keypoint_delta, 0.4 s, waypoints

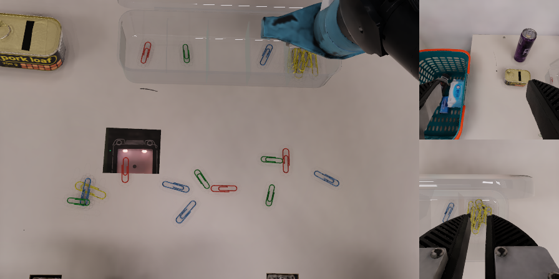R 180 629 362, 0 92 40, 100 0 2, 16. L -303 360 203, -1 60 80, 100 -2 3, 94. Camera 699, 7 94 34, 100 -7 0

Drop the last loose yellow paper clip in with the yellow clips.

R504472483497505482487504491 L500500500500500500500500500
